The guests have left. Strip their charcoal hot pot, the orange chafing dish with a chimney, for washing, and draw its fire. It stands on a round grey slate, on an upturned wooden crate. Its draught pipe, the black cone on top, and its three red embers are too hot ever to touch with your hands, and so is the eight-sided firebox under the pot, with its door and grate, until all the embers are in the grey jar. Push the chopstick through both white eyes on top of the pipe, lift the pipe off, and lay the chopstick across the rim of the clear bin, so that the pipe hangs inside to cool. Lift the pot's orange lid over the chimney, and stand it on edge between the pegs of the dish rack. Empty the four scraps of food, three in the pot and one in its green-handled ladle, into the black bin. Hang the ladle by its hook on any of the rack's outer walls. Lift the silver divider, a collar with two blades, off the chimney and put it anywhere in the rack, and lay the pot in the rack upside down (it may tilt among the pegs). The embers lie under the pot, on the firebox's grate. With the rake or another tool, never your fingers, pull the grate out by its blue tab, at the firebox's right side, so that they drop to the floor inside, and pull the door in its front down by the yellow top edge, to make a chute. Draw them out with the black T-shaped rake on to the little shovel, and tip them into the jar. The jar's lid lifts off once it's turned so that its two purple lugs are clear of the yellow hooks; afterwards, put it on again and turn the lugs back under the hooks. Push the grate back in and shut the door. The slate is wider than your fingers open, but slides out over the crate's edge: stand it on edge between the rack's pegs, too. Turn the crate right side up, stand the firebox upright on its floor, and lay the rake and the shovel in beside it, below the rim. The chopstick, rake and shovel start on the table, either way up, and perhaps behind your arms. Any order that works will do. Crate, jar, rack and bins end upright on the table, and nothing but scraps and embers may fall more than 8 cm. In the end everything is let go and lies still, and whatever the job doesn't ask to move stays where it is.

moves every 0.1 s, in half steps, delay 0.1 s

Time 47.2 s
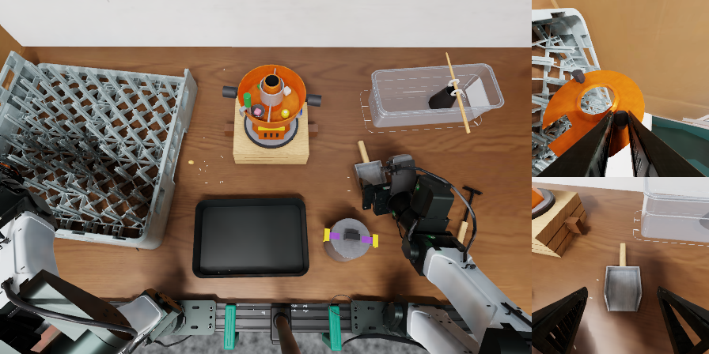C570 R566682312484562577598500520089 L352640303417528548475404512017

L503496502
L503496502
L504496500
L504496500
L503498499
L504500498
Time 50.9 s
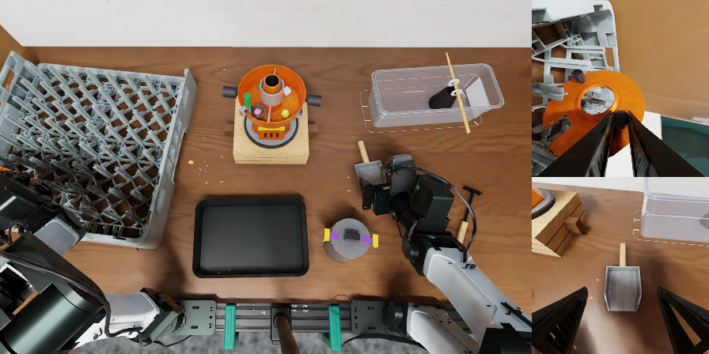C570 R566682312484562577598500520089 L352660303417524550478403510017

L499528502496500495490
L499528502496500495490
L499528502496500495490
L499522502496500495490
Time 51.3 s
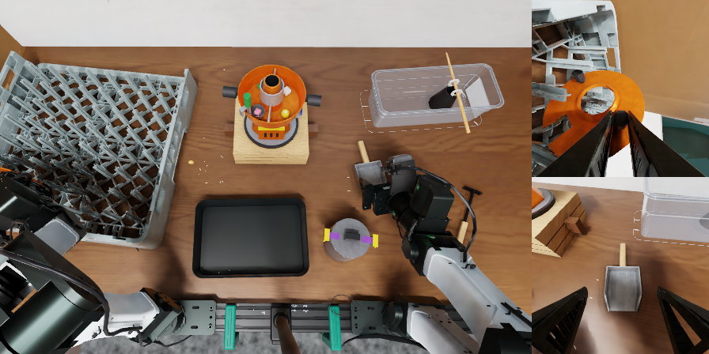C570 R566682312484562577598500520089 L352661303417525549477403511017

L500510500
L502508501
L502506501
L502506501
L500506500
L500506500
L500506500
L502506501
L502506501
L500506500
L500506500
L499504502
L499504502
L500504500
L500504500
L499504502
L499504502
L500504500499500497523
L500504500499500497523
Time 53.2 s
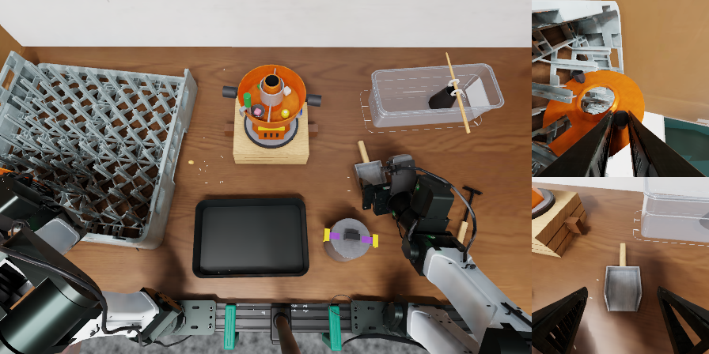C570 R566682312484562577598500520089 L352663303417526549477404512019

L500502500500500500517
L499484502504500505500
L499484502504500505500
L499484502
L524474491504498505500
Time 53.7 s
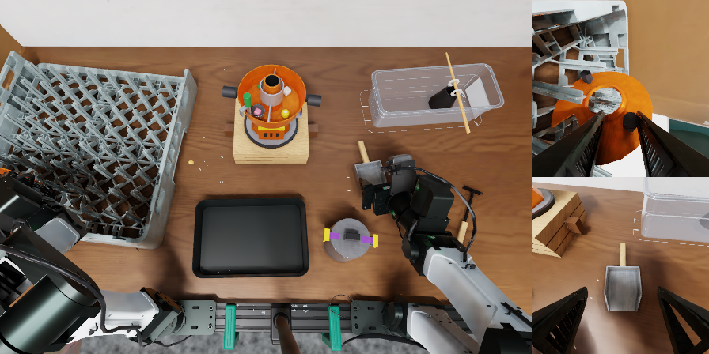C570 R566682312484562577598500520089 L352665302418529549474404514039

L550464479
L552462475504498505500
L562440467504498505500
L572436457
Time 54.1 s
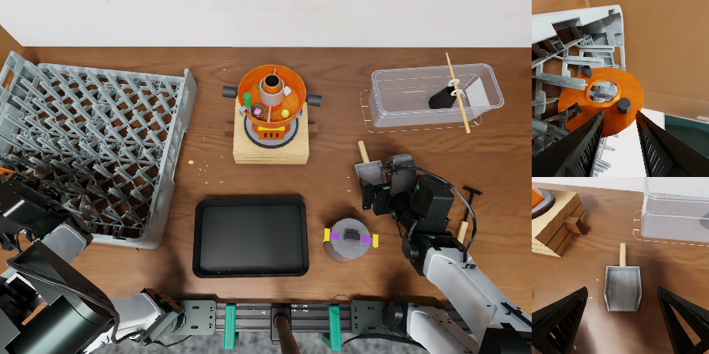C570 R566682312484562577598500520089 L358661300418528550475404513039

L582428468503506514500
L578426486505516526500
L555466493498514520500
L553482501493520524500
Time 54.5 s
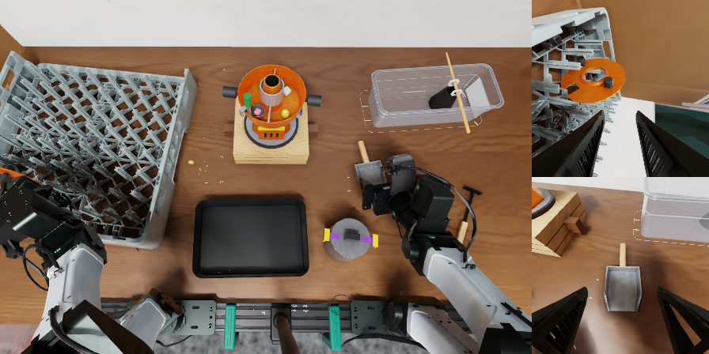C570 R566682312484562577598500520089 L370651296419522554481402512039

L559482510493526531500
L572484515492534537500
L578486519489536538500
L581490521488538539500
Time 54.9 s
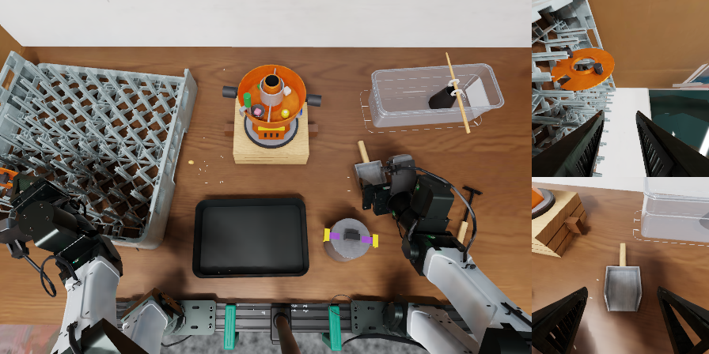C570 R566682312484562577598500520089 L379647297424510564498401513039

L583488522487538541500
L583488522489538542500
L583488522489540542500
L583488522489540542500
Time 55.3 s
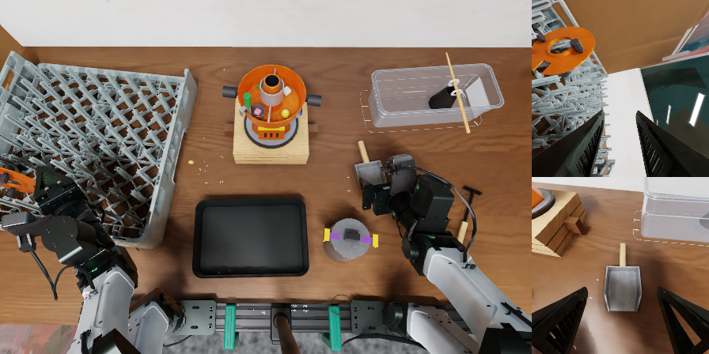C570 R566682312484562577598500520089 L390645300436498577521403514039

L585488521489540542500
L587486522489540545500
L586486519491540546500
L587488517492540544500
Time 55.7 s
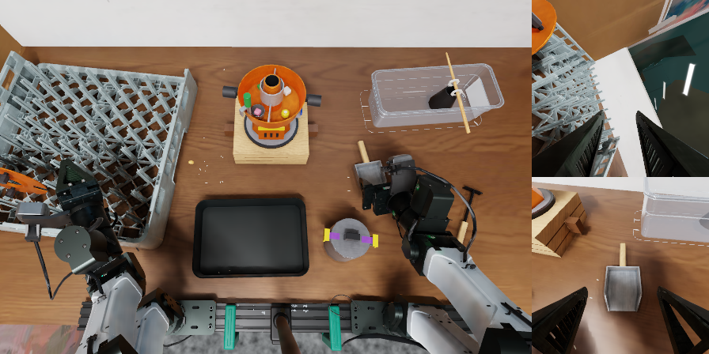C570 R566682312484562577598500520089 L401642304454490588542410511039

L589488519492540544500
L589482519496540546500
L587478517497540547500
L587478517496540546500
